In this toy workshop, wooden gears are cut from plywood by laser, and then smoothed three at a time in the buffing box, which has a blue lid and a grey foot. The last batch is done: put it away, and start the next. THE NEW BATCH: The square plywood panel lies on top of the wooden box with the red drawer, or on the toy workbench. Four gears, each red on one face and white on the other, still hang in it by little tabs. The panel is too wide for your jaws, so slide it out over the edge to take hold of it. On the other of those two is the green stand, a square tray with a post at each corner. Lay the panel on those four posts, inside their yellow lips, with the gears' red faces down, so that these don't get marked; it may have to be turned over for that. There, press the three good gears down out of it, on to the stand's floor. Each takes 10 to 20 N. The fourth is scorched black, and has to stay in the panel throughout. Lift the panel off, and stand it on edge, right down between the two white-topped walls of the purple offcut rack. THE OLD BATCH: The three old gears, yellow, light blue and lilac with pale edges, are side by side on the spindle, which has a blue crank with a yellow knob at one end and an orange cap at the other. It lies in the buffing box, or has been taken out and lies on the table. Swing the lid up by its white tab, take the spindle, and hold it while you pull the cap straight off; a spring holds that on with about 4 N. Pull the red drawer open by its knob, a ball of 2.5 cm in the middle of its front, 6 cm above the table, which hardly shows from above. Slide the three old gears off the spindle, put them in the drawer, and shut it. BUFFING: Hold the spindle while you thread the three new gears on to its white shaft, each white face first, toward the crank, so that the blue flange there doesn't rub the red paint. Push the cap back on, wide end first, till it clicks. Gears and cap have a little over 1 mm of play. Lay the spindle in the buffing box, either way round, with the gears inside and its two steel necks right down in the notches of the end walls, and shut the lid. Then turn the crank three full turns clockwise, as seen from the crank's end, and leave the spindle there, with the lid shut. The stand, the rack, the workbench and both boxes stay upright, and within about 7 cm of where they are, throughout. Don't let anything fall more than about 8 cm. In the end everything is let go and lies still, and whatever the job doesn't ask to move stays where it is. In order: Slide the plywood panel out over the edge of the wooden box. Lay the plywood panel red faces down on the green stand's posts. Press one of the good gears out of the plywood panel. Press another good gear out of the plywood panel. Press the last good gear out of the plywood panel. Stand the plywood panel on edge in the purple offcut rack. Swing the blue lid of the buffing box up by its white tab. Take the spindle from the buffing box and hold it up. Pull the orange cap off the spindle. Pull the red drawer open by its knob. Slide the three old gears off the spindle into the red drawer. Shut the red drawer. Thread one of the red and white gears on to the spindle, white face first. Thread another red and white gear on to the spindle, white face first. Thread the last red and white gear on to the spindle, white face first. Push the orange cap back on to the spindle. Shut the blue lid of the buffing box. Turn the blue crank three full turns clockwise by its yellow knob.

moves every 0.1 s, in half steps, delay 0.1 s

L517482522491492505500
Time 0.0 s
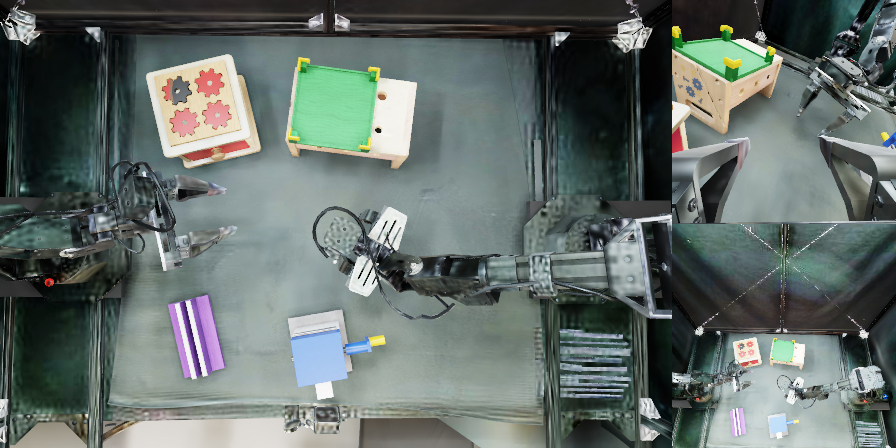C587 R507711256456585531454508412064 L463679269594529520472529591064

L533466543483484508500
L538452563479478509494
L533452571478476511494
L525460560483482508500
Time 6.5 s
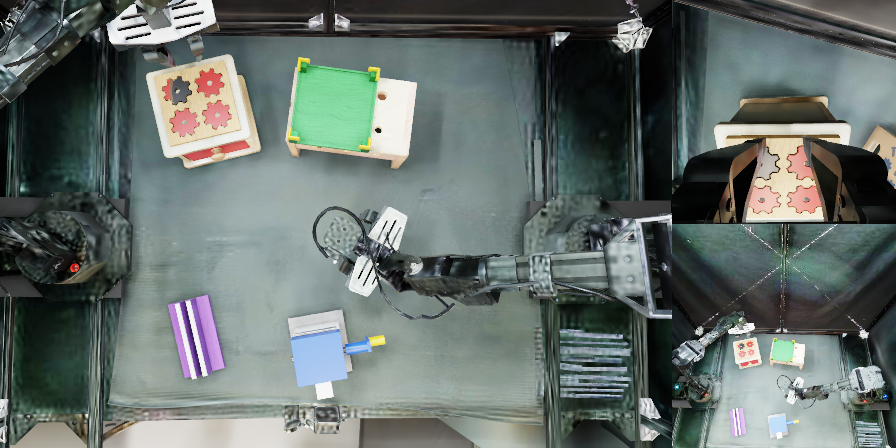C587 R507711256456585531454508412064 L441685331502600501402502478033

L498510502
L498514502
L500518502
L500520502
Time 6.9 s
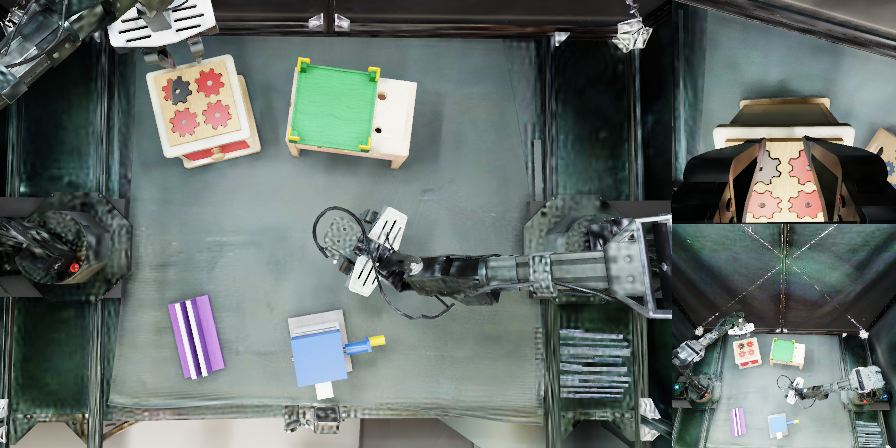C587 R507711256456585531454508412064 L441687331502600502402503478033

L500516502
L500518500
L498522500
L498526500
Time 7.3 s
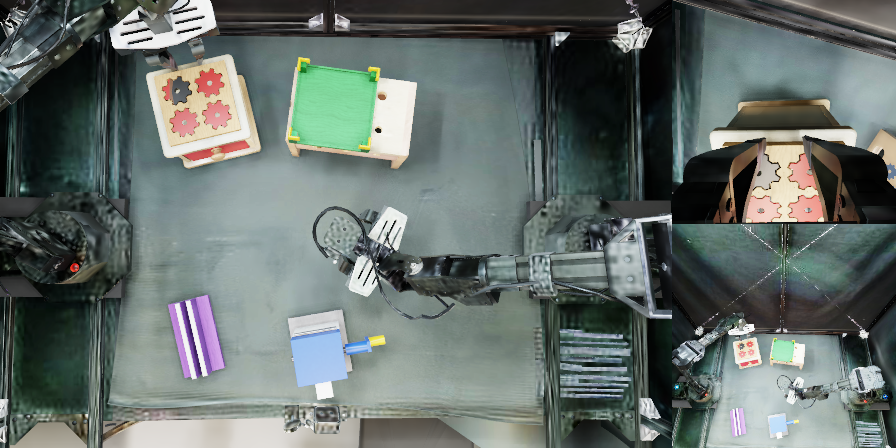C587 R507711256456585531454508412064 L441689331503600502403503478033

L500522502
L500516500
L500516498
L500512498
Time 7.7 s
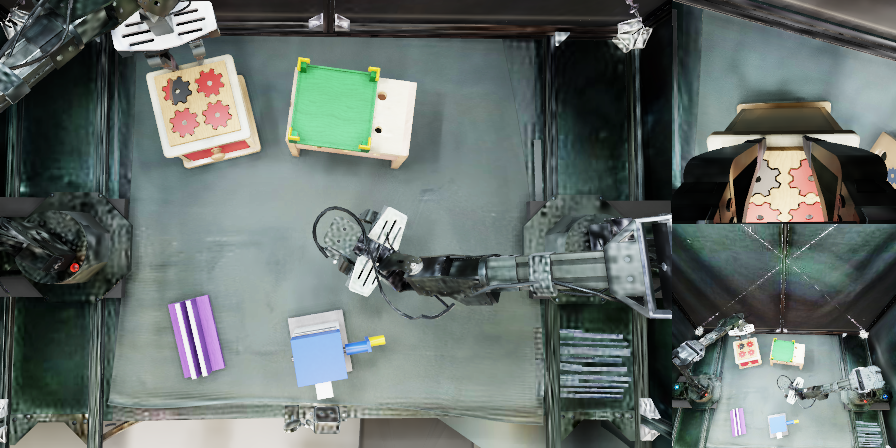C587 R507711256456585531454508412064 L441690331503600503403503478033

L500512498
L500510498
L500510498
L500500500500500500500
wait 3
L506498489
L509496477
L512496467
L517496460
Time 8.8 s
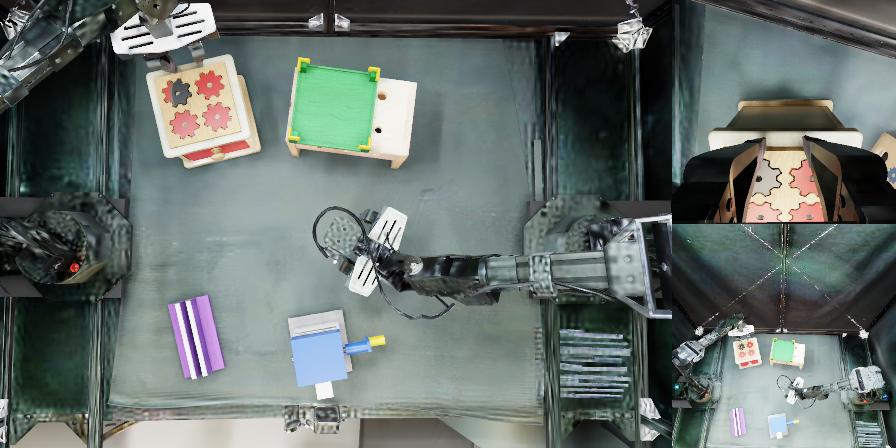C587 R507711256456585531454508412064 L441690330503600502403503476033

L516500458
L516500458
L514502457
L515500460
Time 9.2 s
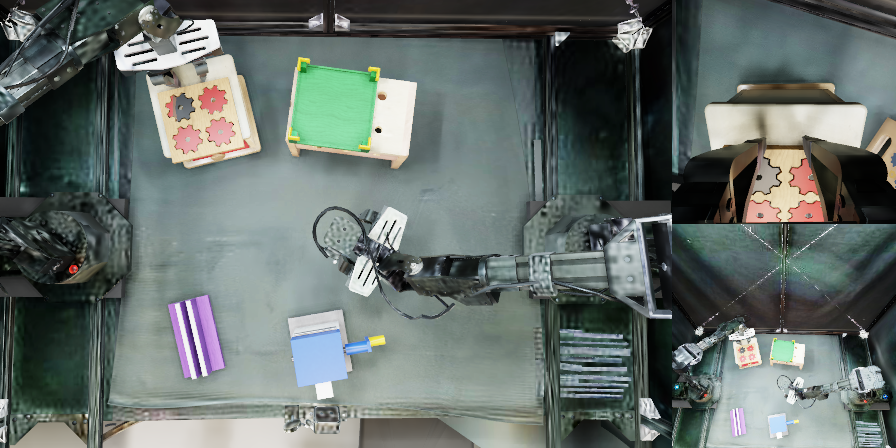C587 R507711256456585531454508412064 L442690323502600502403503476033

L515502460
L516502458
L512502469
L509504481
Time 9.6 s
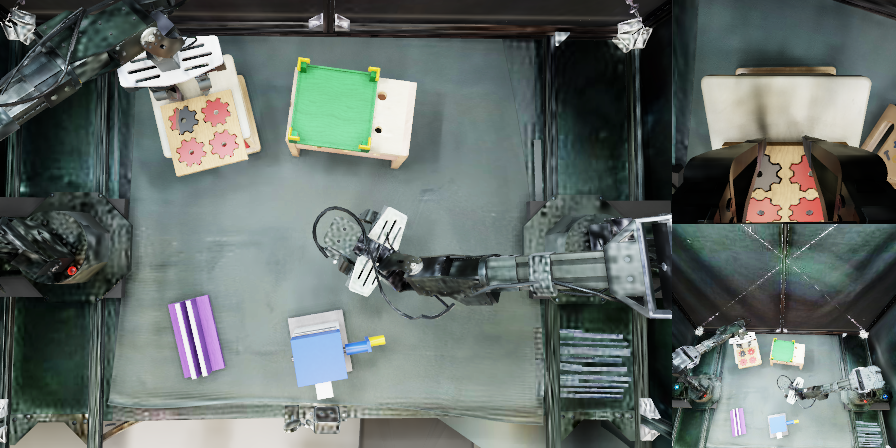C587 R507711256456585531454508412064 L444689317503600503403503477033

L507506489
L505506491
L501486506
L499468522
L495448540
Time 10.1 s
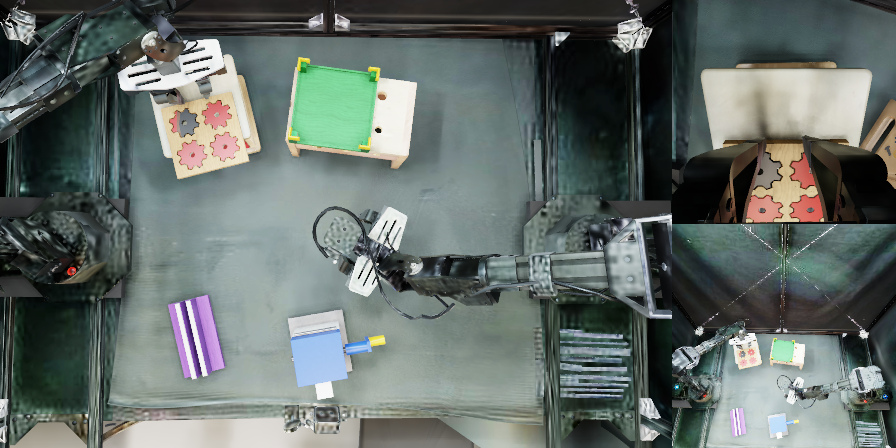C587 R507711256456585531454508412064 L444688317502600503403503477033

L493440554
L493442554
L496446550
L500466532
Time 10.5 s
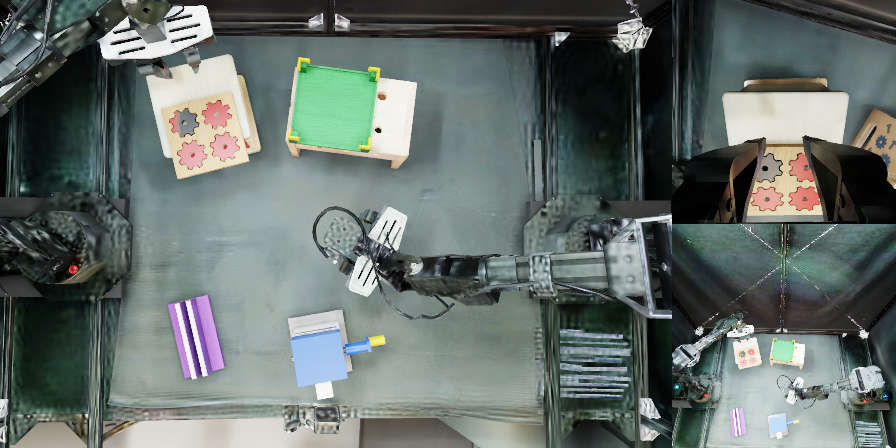C587 R507711256456585531454508412064 L442678324502600503403503477033

L504486517
L507498507
L507500505
L507500505
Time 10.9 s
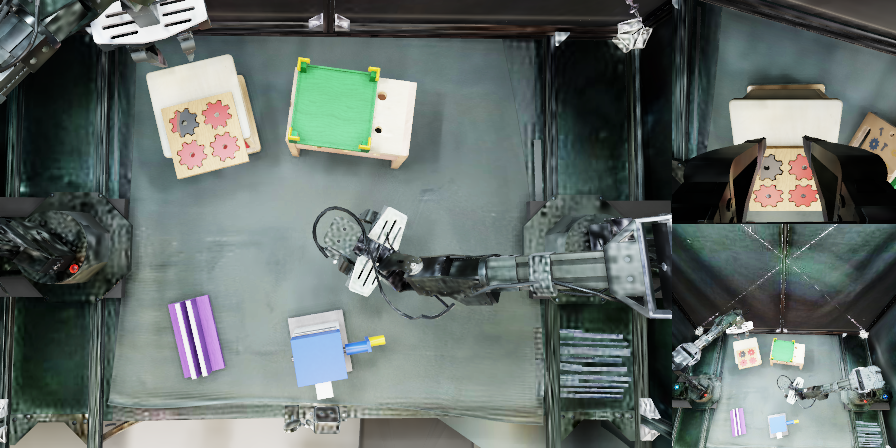C587 R507711256456585531454508412064 L441675327502600503403503477033

L507500505
L504500502
hold
hold
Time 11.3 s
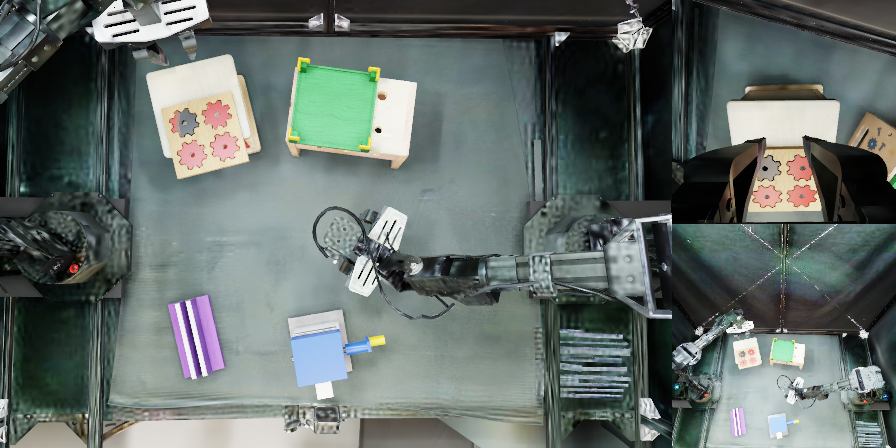C587 R507711256456585531454508412064 L442675327503600502403503478033

hold
L500502488500512502500
L497504473499522506500
L496506455499532510500
L494506441498540514500
L492506438498544514500
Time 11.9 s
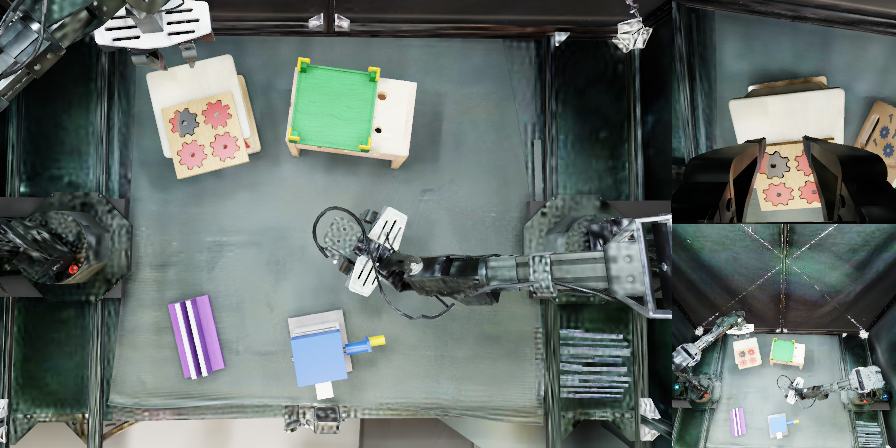C587 R507711256456585531454508412064 L442675324500600502400500491033

L489506442498544514500
L489504444500542514500
L489502446500542514500
L493504449500544512500
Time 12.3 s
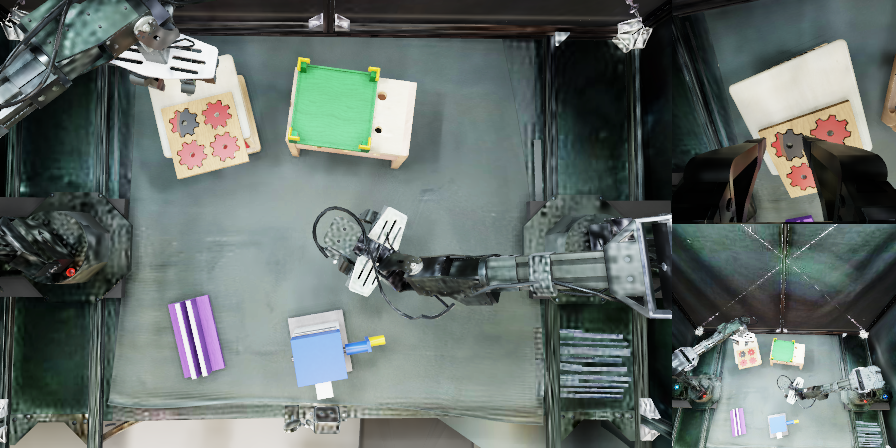C587 R507711256456585531454508412064 L441676315493600503402492518033

L492504451500544512500
L492504453500544514500
L492504455500544514500
L493502457500544514500
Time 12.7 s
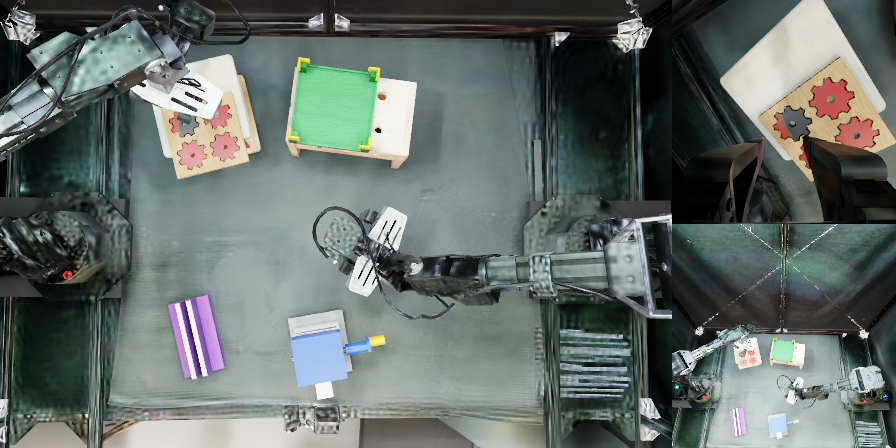C587 R507711256456585531454508412064 L441676307487599506412486544033

L493502459500542514500
L495502461500542514500
L495502461500542514500
L497504463500544514500
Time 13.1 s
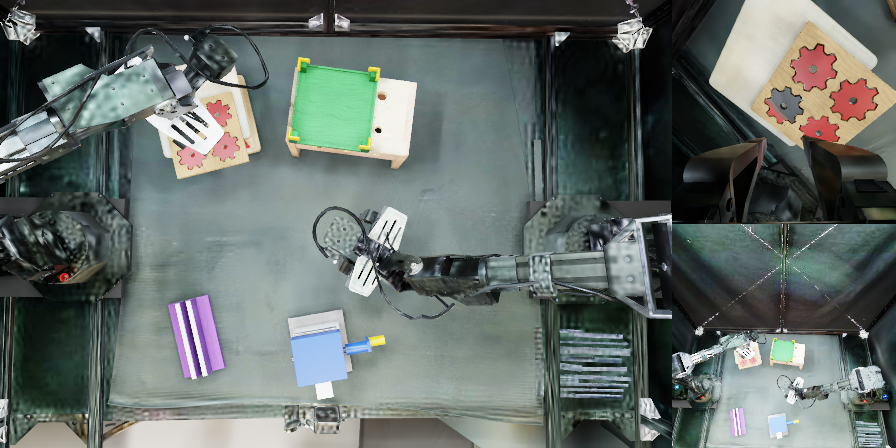C587 R507711256456585531454508412064 L441676301482598510428480566033

L496502465500544514500
L498504467500544514500
L498502467500542514500
L500502468500542514500
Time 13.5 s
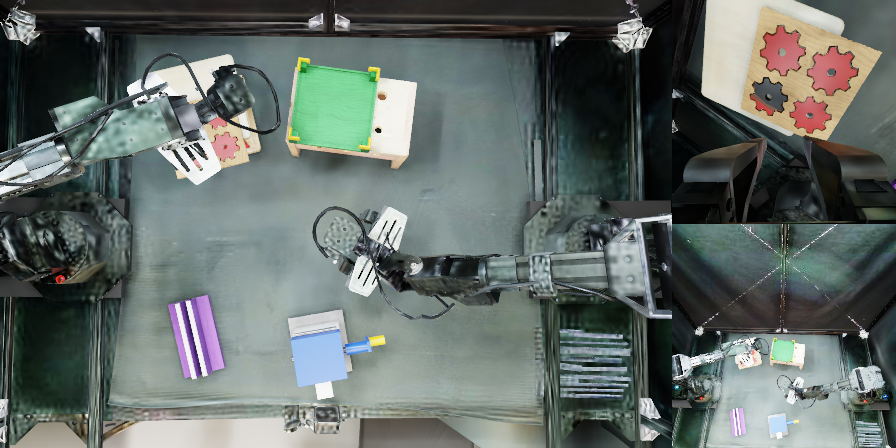C587 R507711256456585531454508412064 L442676296479596515450476583033

L500502470502542514500
L500504472502542516500
L502504472502542516500
L502504472502542518500
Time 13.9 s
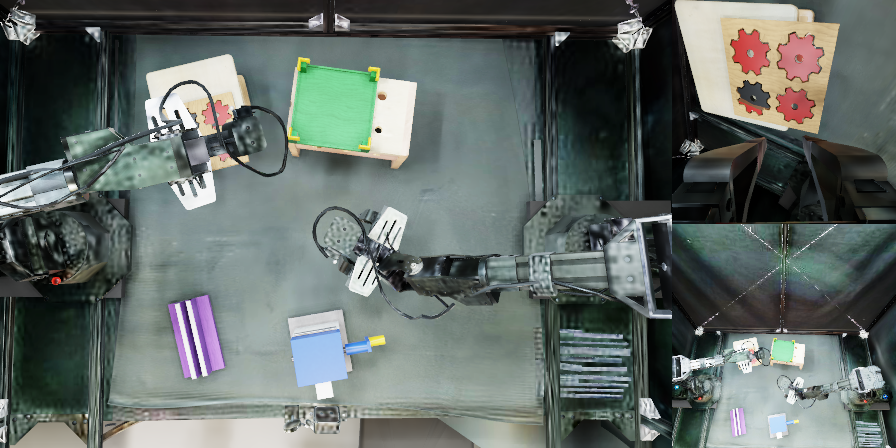C587 R507711256456585531454508412064 L444675291476595522476472593033

L501504474502542518500
L503506474502542518500
L503508476502542518500
L505510476503542521500
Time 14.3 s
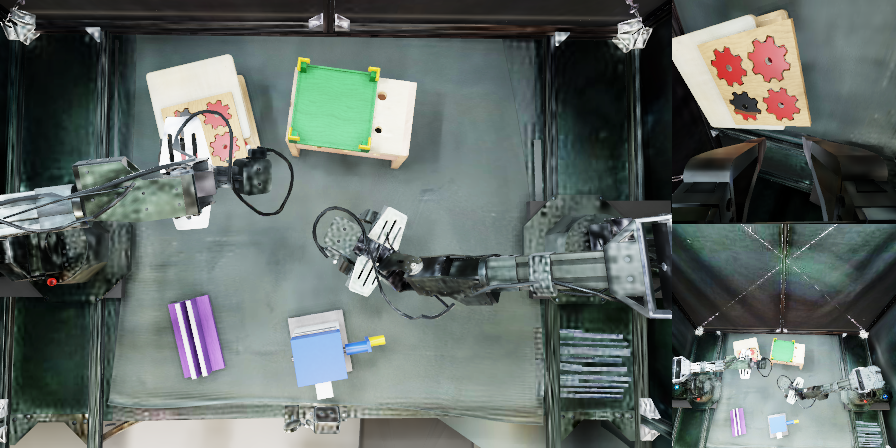C587 R507711256456585531454508412064 L446675286475592529503471596033

L505510476503540523500
L505510476503540523500
L505510478505540523500
L505510478505540523500
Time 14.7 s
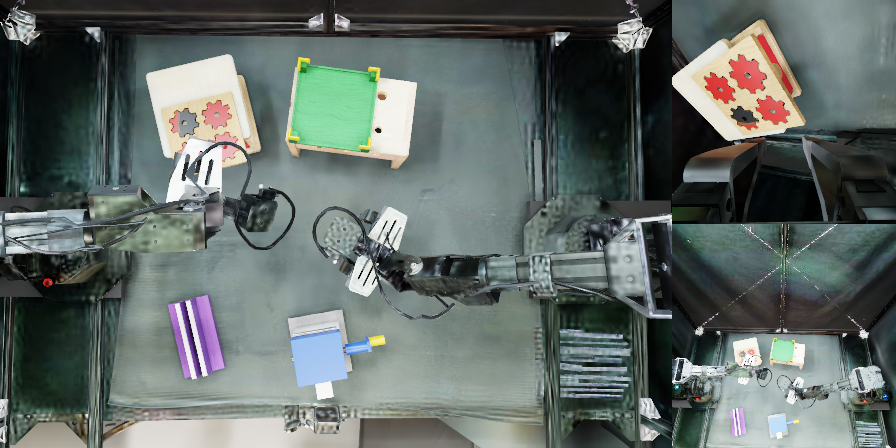C587 R507711256456585531454508412064 L449675282473589537531471591033

L505512480505540525500
L505512480505540527500
L504512482505538527500
L504512482507538527500
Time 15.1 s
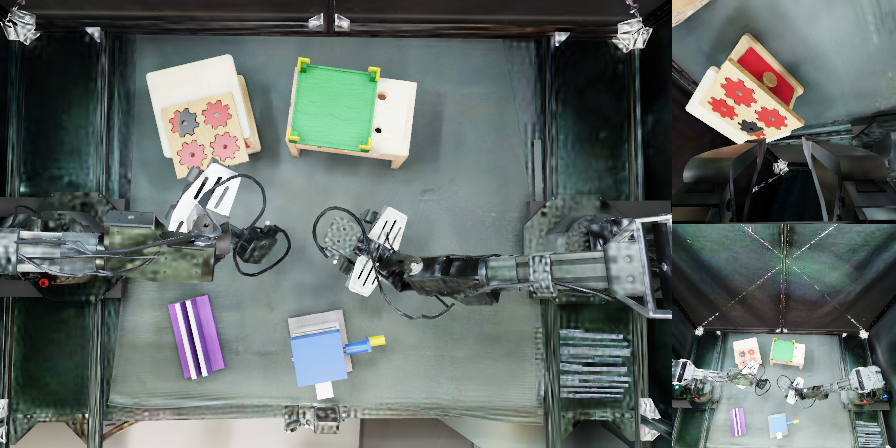C587 R507711256456585531454508412064 L451676278473585545556476579033

L503514480507538527500
L504512482507538527500
L504512484506536529500
L502512486508536529504
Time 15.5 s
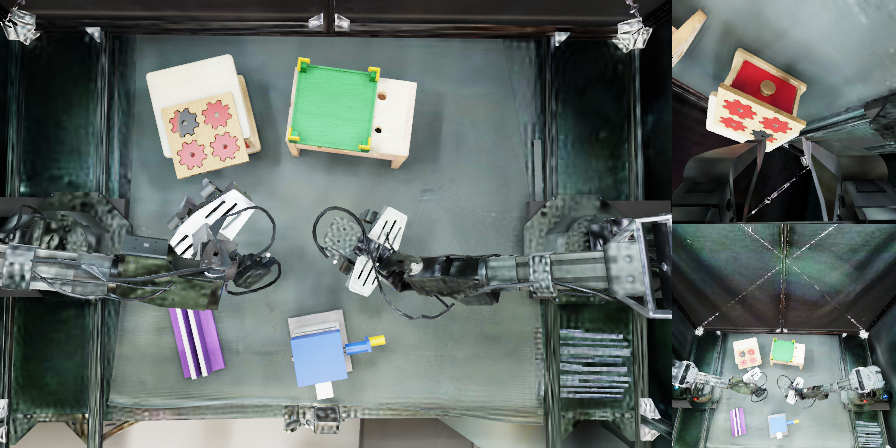C587 R507711256456585531454508412064 L453678275472580554576483563033

L500512486508536531500
L502512486510536532500
L501514490510534532500
L499514492510532534500
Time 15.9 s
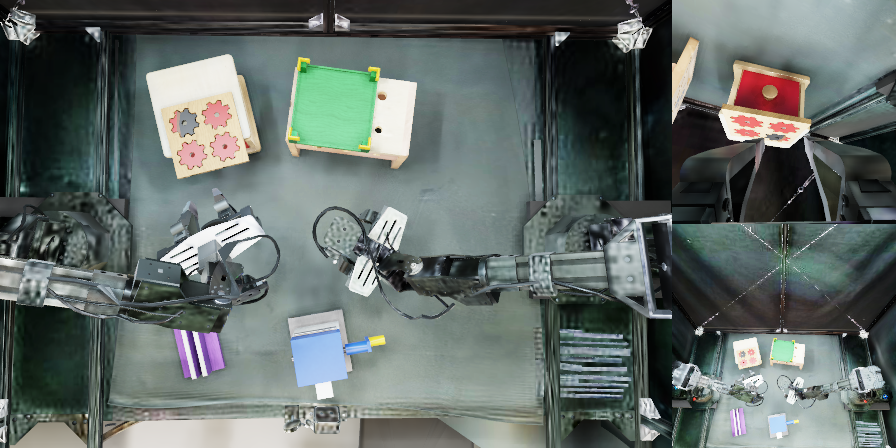C587 R507711256456585531454508412064 L455679272473573563590496544036

L499512492510532534500
L497512492510532534500
L497512494512532534500
L497514496512530536500
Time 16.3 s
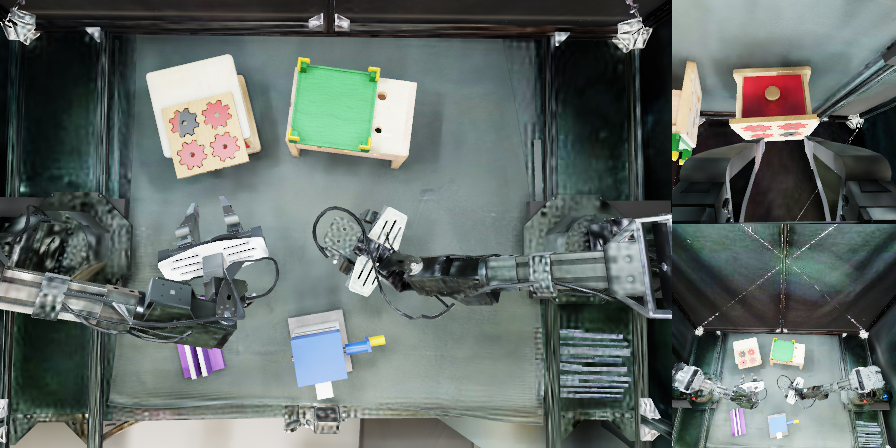C587 R507711256456585531454508412064 L456681270473565571596512525036

L497514496514530536500
L494512497513528538500
L494512499513528538500
L494510501513526538500
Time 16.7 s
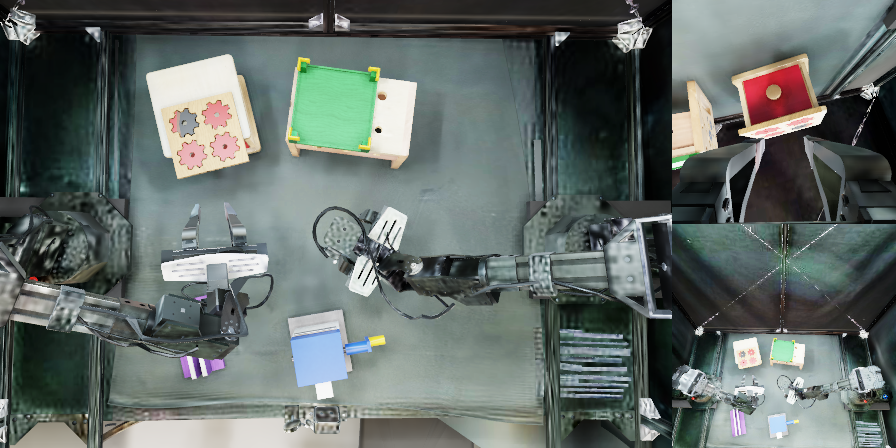C587 R507711256456585531454508412064 L456683269475555579595531509036

L494512503513526538500
L492512503515526540500
L491512505515524540500
L491508507515522542500
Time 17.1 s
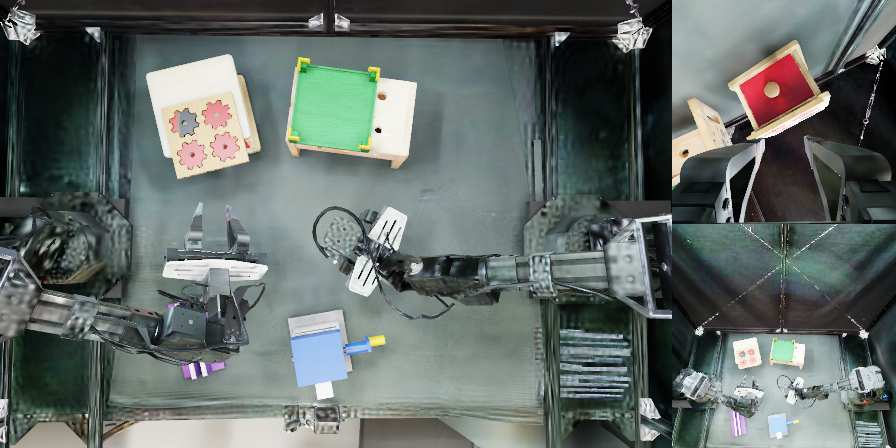C587 R507711256456585531454508412064 L456685269477545586586550497036

L491510507515522542500
L489508509517522542500
L489510509517520542500
L489506507513514528500
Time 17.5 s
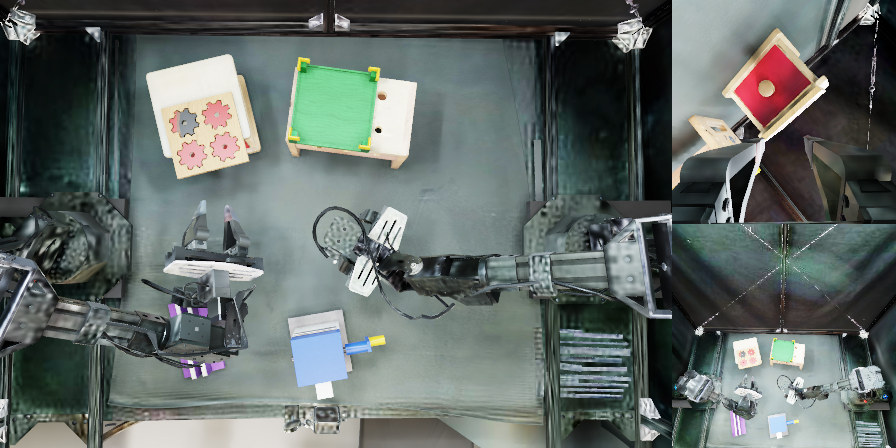C587 R507711256456585531454508412064 L456687270479534592571570490036

L491502505508506515500
L492500503505502509500
L492500503505502507500
L492500501503502504500
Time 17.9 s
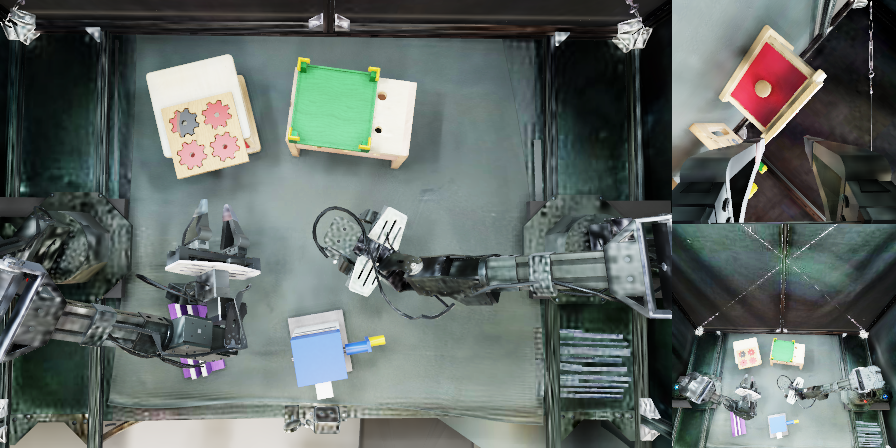C587 R507711256456585531454508412064 L455687271480530593565575490036

L492500503503502504500
L492500503503502504500
L492500503503502504500
L490500503503502504500
L490500503503502504500
L490500503503502504500
L492500503
L492500501
L494500501
L494498501
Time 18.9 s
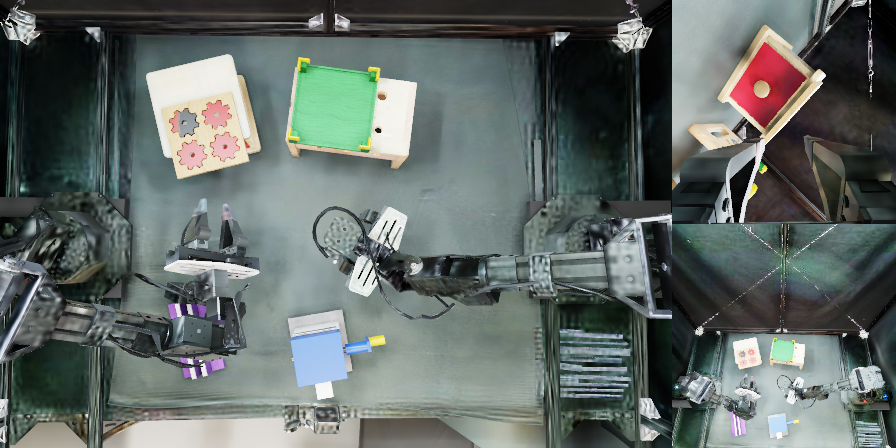C587 R507711256456585531454508412064 L455687271480529594565576490036

L494498501
L494500501
L494500501
L494500501
L494500501
L494500501
L496498501
hold
L498500504506504515500
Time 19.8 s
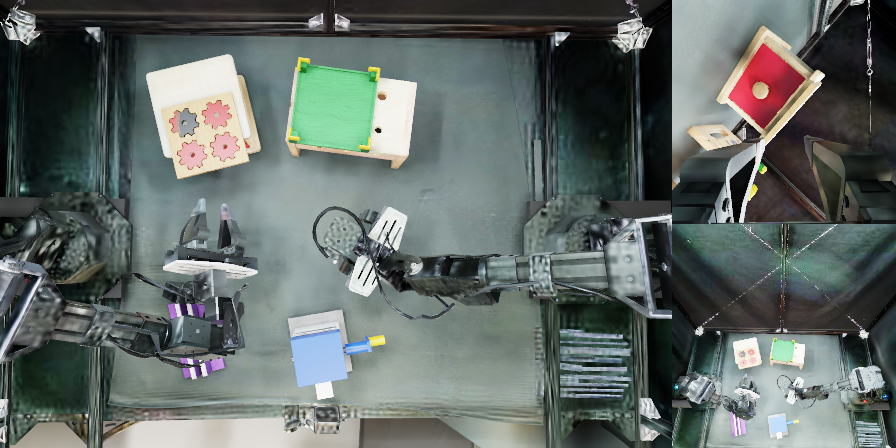C587 R507711256456585531454508412064 L454687271481528594564576490036

L497504506510512530500
L497508510513514540505
L497508510513514542505
L496508512513512542500
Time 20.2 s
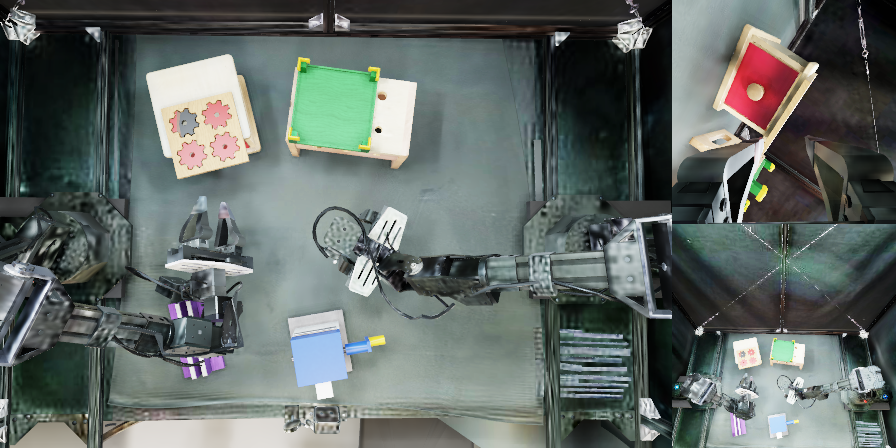C587 R507711256456585531454508412064 L454688272483520596549586490039

L496508512515512542500
L496510512515512542500
L496508514515512542500
L496508514514510544500
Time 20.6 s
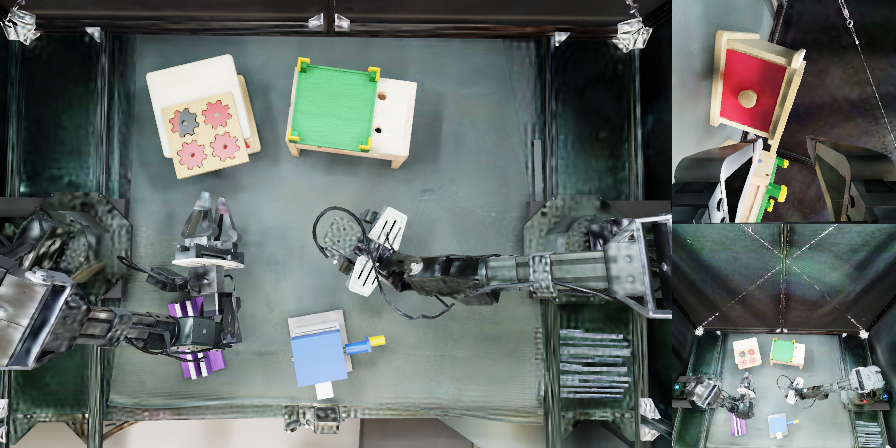C587 R507711256456585531454508412064 L453689274487509599525597494041

L496508516514508544500
L495506520510506532500
L495504522508502519500
L495502524505500511500
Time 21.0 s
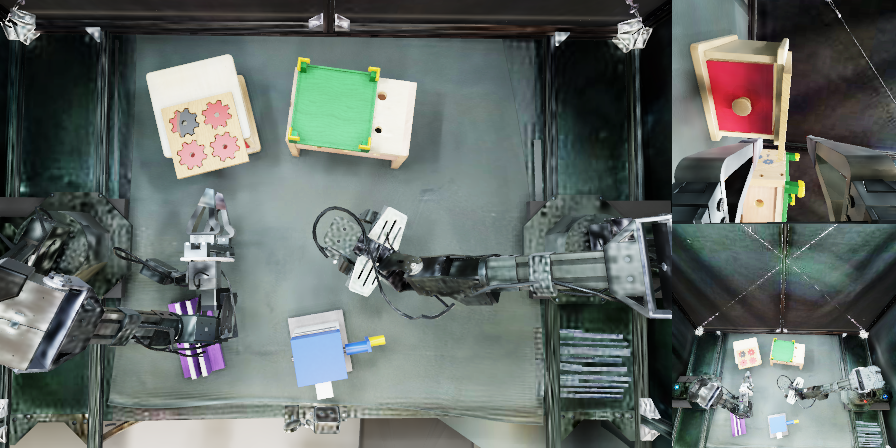C587 R507711256456585531454508412064 L453690277492500600504600500041

L495504524503498508500
L495504524503500510500
L495504524503500510500
L493504521503498508500
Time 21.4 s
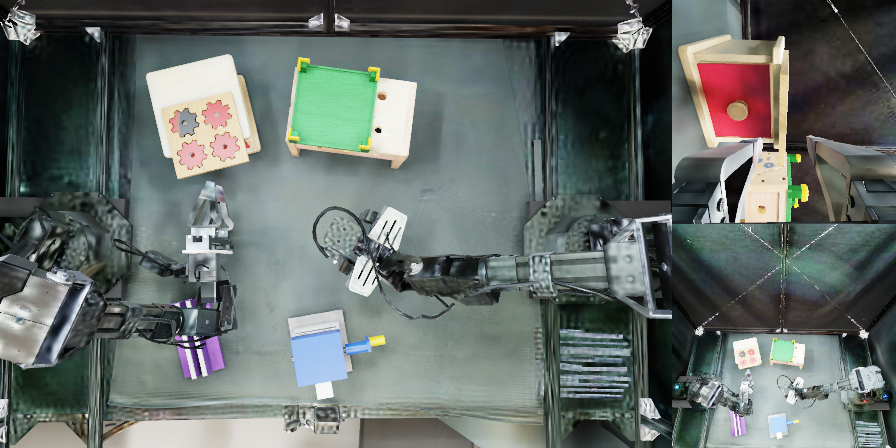C587 R507711256456585531454508412064 L453690280493498600500600502041

L494504515501498506500
L495502509
L495502505
L495502505
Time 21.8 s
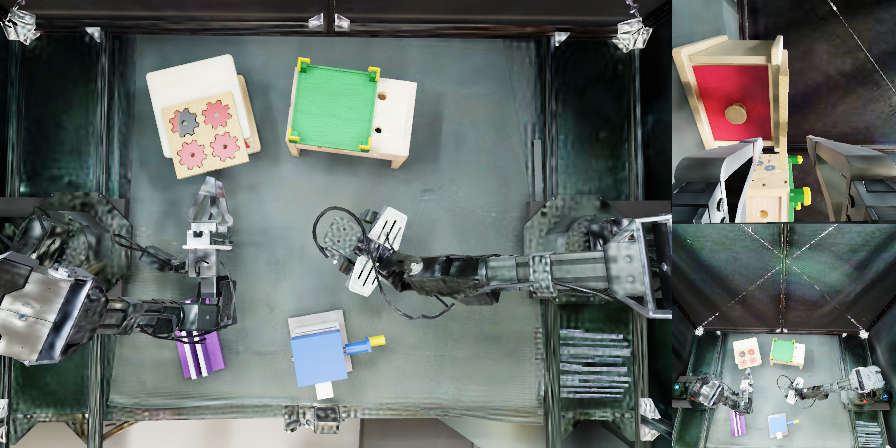C587 R507711256456585531454508412064 L453691281493498600499600502041

L495502507
L495502505
L495500505
L493502507
L493502507
L495502505
L495502505
L495500505
L495502505
L495502505
L495502505
L495500505
L495502505
L495502505
L496502503
L496500503
L496500503
L496502503
L496500503
L496500503
L496500503
L496502518
L497502526
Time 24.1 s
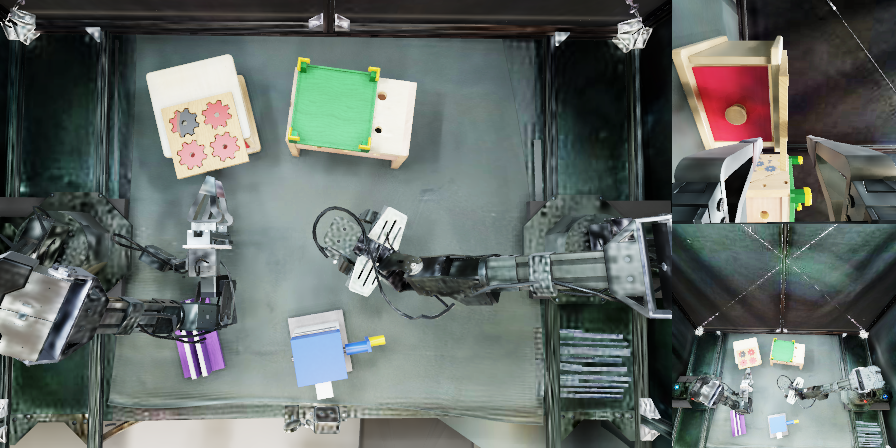C587 R507711256456585531454508412064 L452691282493497600498600502041

L498502530
L499500520
L498500518
L500500516
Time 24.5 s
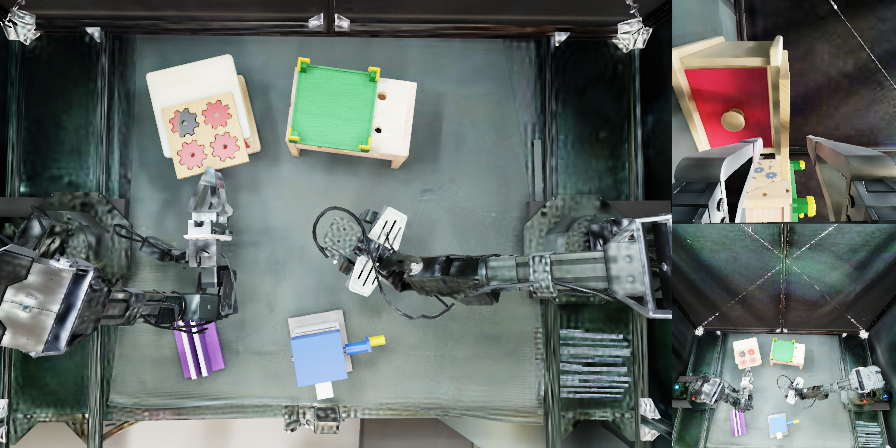C587 R507711256456585531454508412064 L452691286492497600497600503041

L497500520
L497500520
L497500520
L498500514
